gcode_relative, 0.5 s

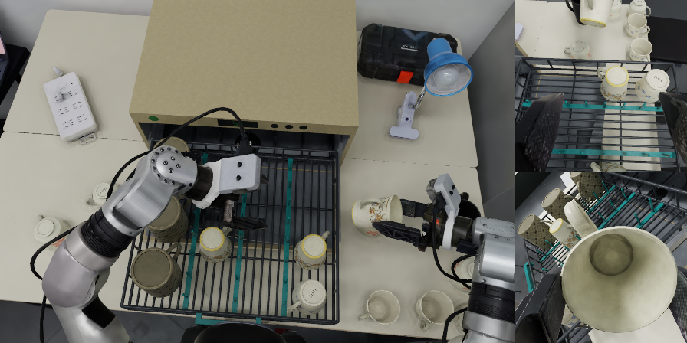R 315 -224 258, 30 87 -39, 72 -48 -50, 65. L 297 -11 327, -1 -79 -61, -100 -1 3, 69. Camera 78 -20 958, 40 3 -92, 7 -100 0

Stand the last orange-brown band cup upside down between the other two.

T1 G91 G1 X4.6 Y29.3 Z31.7 A19.7 B-5.0 C0.7 S49.1
T2 G91 G1 X6.1 Y-30.5 Z33.8 A-12.4 B-1.0 C0.1 S69.7
